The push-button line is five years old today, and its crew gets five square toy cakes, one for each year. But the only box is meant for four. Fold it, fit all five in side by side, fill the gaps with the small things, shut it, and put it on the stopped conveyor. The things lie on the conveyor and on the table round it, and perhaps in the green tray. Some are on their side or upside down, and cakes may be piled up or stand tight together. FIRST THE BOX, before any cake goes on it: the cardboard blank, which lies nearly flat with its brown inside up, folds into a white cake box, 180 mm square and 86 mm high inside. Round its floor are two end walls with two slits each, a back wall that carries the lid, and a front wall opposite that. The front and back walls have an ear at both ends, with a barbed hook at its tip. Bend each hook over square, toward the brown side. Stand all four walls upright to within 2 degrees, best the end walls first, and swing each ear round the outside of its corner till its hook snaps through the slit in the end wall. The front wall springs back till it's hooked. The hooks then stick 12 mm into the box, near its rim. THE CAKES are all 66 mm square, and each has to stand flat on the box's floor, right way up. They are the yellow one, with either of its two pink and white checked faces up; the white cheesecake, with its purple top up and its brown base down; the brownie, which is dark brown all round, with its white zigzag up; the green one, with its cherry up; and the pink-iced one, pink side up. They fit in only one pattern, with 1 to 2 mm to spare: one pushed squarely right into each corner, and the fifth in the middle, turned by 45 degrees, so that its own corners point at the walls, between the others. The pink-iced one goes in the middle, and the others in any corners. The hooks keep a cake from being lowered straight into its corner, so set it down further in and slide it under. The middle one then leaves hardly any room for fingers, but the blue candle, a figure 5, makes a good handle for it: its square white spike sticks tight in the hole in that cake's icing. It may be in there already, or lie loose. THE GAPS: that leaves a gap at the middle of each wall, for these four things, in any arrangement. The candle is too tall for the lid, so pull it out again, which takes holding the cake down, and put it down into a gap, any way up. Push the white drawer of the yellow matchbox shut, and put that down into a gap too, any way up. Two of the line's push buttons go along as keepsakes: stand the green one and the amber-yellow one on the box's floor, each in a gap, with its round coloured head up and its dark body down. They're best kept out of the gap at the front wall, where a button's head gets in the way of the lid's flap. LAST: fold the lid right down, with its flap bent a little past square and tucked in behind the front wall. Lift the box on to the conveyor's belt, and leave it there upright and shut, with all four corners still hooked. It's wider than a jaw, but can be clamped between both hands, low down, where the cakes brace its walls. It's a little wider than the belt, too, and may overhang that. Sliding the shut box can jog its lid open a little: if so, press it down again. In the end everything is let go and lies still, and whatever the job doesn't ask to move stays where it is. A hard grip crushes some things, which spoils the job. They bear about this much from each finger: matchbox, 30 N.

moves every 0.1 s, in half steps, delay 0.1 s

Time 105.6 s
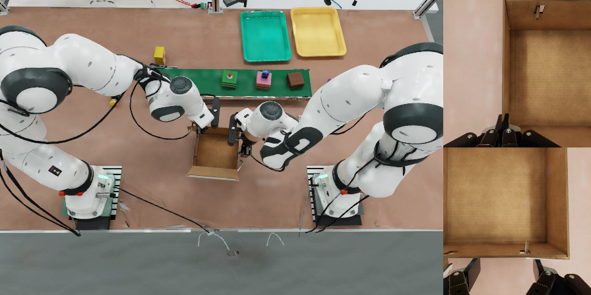C571 R519766347481598501508500600070e599612322 L480764368518598502495503400004e391619339

L498506496
L498506496
L498506496
L498506496
L498506496
L498506496
L498506496
R508496494 L498506496
R518494489 L498506496
R529464485 L498506496
R539434479 L498506496
R541416475496516500500 L498506496
R543408473494530498500 L498506496
R541428473490544496500 L498506496
R543454473490552494500 L498506496
R543480477488556492500 L498506496
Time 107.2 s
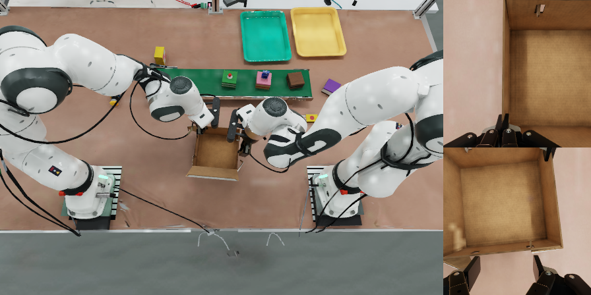C571 R518752343479598501524504597070e609609317 L480764368518598502495503400004e391619339

R541494481488556490500 L498506496
R539502483488556488495 L498506496
R535502485488556488495 L498506496
R528500487490556488494 L498506496
R524498487490556490500 L498506496
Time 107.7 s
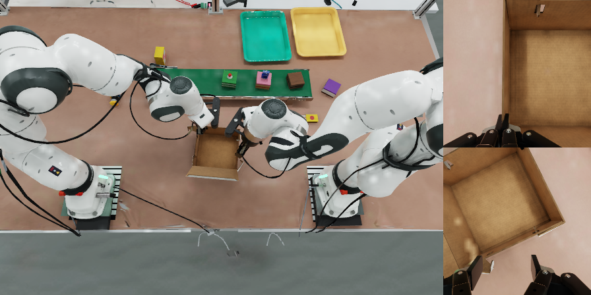C571 R518750340482598501556509583064e612608314 L480764368518598502495503400004e391619339

R522498489490558490500 L498506496
R522500489490558490500 L498506496
R522502489492558488500 L498506496
R522504489492556488500 L498506496
R520506489492556488500 L498506496
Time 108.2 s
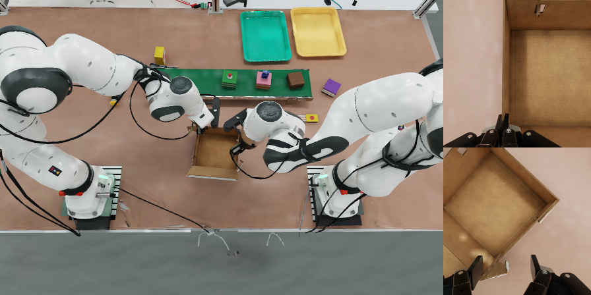C571 R517749337485599501581512557064e612608313 L480764368518598502495503400004e391619339

R520508489492556488500 L498506496
R520510489492556488500 L498506496
R518512489492558488500 L498506496
R518514489492558488500 L498506496
R516518489492558486500 L498506496
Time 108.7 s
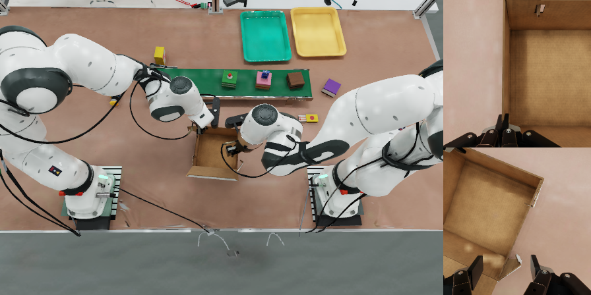C571 R516748333488599502596512525064e611608313 L480764368518598502495503400004e391619339

R516520489492556486500 L498506496
R514522488492556486500 L498506496
R514522490492556486500 L498506496
R514524488492556486500 L498506496
R514526488494556486500 L498506496
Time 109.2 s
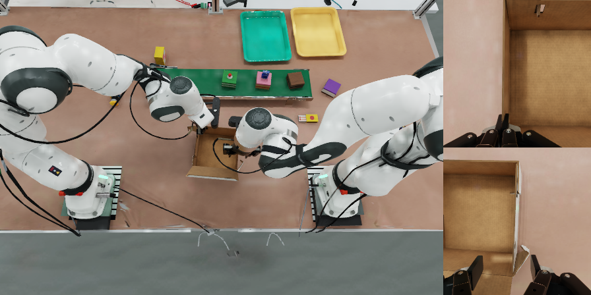C571 R514749330492600501599509490064e609609313 L480764368518598502495503400004e391619339

R514526488494558488500 L498506496
R514528488494556488500 L498506496
R516530491494550488500 L498506496
R518528495496540488500 L498506496
R518530495496538488500 L498506496
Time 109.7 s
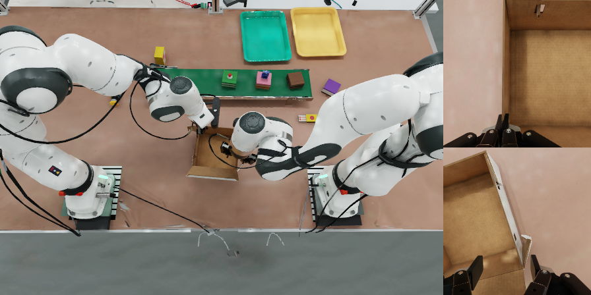C571 R513751327494600501591506459064e605610315 L480764368518598502495503400004e391619339

R518530495496538488500 L498506496
R518530493496538488500 L498506496
R520526497498528488500 L498506496
R522522499498518488500 L498506496
R524518501498510490500 L498506496
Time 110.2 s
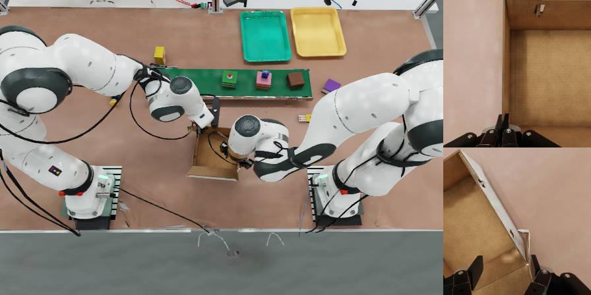C571 R512754326496600501582503442064e602610317 L480764368518598502495503400004e391619339

R524514503498506490500 L498506496
R526514503498504492500 L498506496
R528514503498504492500 L498506496
R522512503498504494500 L498506496
R518508501 L498506496
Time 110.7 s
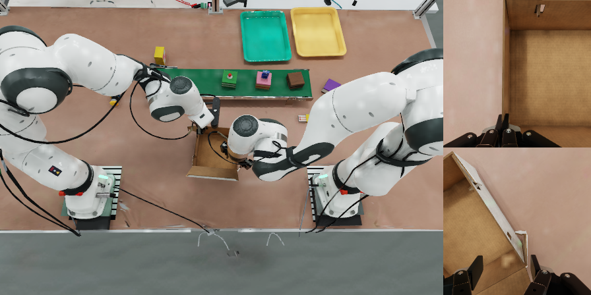C571 R513755326499600500581501441064e601611318 L480764368518598502495503400004e391619339

R512506498 L498506496
R508502498 L498506496
R506500498 L498506496
R504500498 L498506496
L498506496
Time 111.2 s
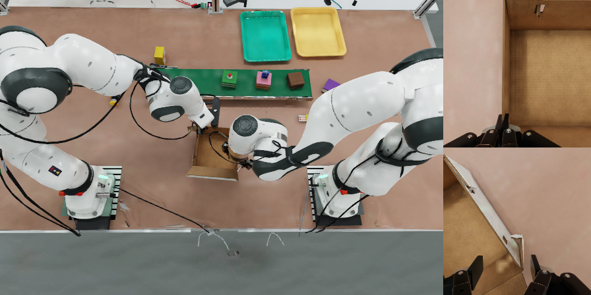C571 R515756326501600500580499440064e601611318 L480764368518598502495503400004e391619339

L498506496
L498506496
L498506496
L498506496
L498506496
L498506496
L498506496
L498506496
L498506496
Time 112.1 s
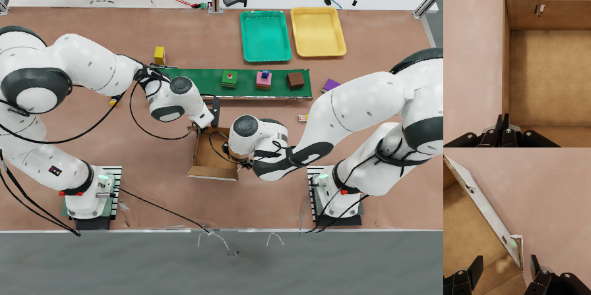C571 R515756326500600500580500440064e601611318 L480764368518598502495503400004e391619339

R502508500 L498506496
R502522500 L498506496
R502534500 L498506496
R500542500 L498506496
R496538500 L498506496
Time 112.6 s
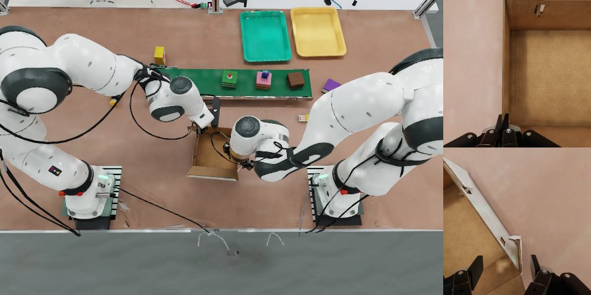C571 R516758326499600500580501439064e600611318 L480764368518598502495503400004e391619339

R494540502 L498506496
R492540504 L498506496
R492540506 L498506496
R492536506 L498506496
R492530506 L498506496
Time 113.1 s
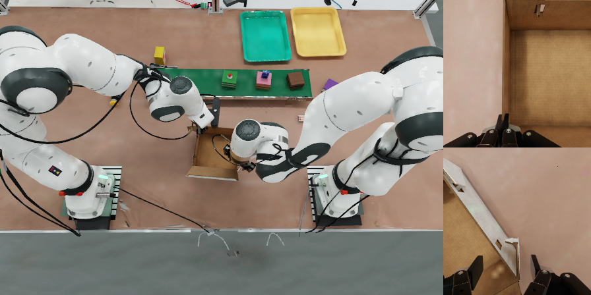C571 R516762325499600500579500439064e597612320 L480764368518598502495503400004e391619339

R492524506 L498506496
R490516508502488498500 L498506496
R488510508502476498500 L498506496
R488508506502466498500 L498506496
R490508502500460498500 L498506496
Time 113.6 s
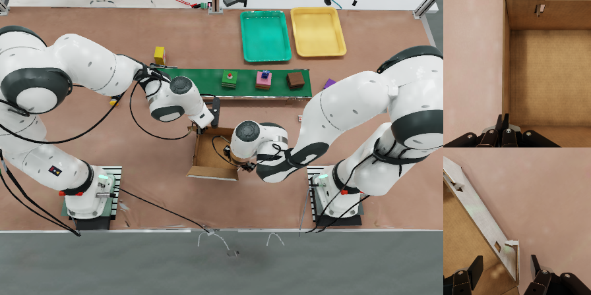C571 R516763325499600500583501444064e596612321 L480764368518598502495503400004e391619339

R490506502500458498478 L498506496
R490506500500456498478 L498506496
R492506502500456498471 L498506496
R494506504500454496487 L498506496
R494506504500466496485 L498506496
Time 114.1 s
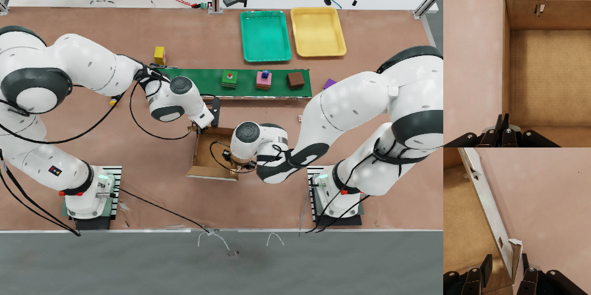C571 R516763324499600500594501465033e596612321 L480764368518598502495503400004e391619339

R494506506500478496493 L498506496
R494506508500486496494 L498506496
R494506508500488498500 L498506496
R492506508500490498500 L498506496
R492506508500492498500 L498506496
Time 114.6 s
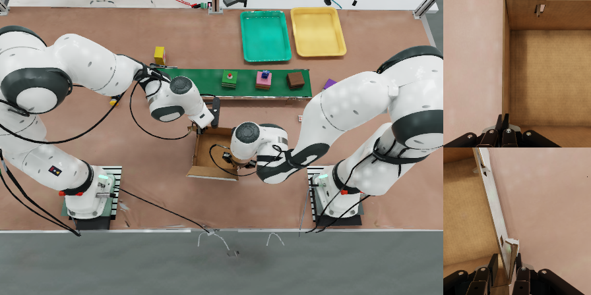C571 R516763324499600500596501472026e596613321 L480764368518598502495503400004e391619339

R492506506 L498506496
R492506502 L498506496
R494506500 L498506496
R496504498 L498506496
R498502498500500500493 L498506496
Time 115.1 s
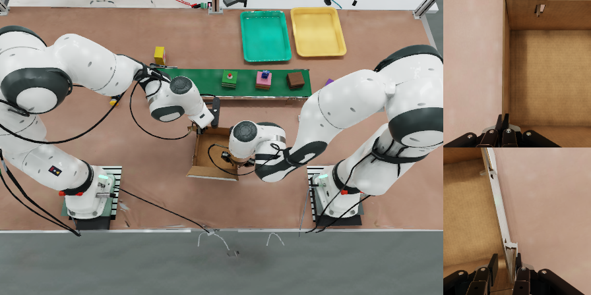C571 R515763326500600500597500475026e595613322 L480764368518598502495503400004e391619339

R500500498500500500493 L498506496
R500498498500500500494 L498506496
L498506496
L498506496
L498506496
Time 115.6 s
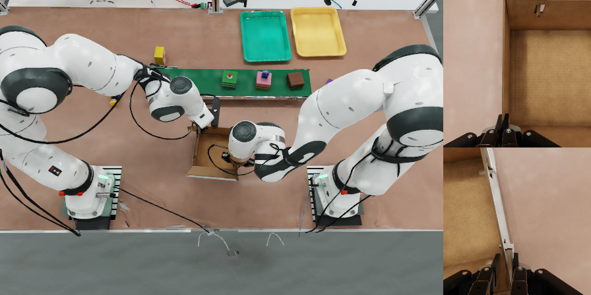C571 R515764325500600500597500475020e595613323 L480764368518598502495503400004e391619339

L498506496
L498506496
L498506496
L498506496
L498506496
L498506496
L498506496
L498506496
L498506496
L498506498
L498506498
L498506498
L498506498
L498506498
L498506498
L498506498
L498506498
R500498500500494500496 L498506498
R502498500500488500500 L498506498
R502498500500482500491 L498506498
R504498504500480500495 L498506498
R506498504500478500492 L498506498
R508498506500478500500 L498506498
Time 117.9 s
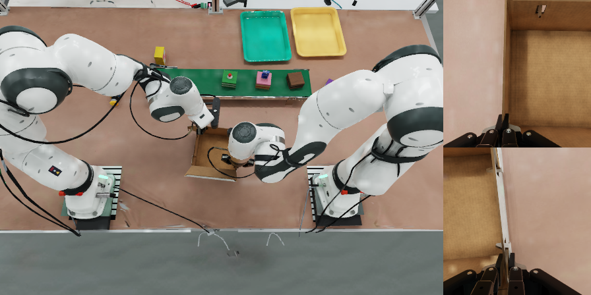C571 R514763325500600500599500485011e595613322 L480764368518598502494503400004e391619338

R512500506500484498500 L498506498
R510500508500490498500 L498504498
R510500508500496498492 L498506498
R510500508500498498492 L498504498
R510500508500498498493 L498506498
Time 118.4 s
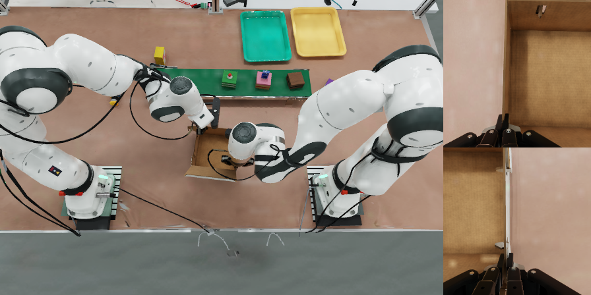C571 R514764324500600500600500491006e595613322 L480764368518598502494503400004e391619338

R510500508 L498506498
R510500508 L498504498
R510500508 L498504498
R510500508 L498504498
R510500508 L498504498
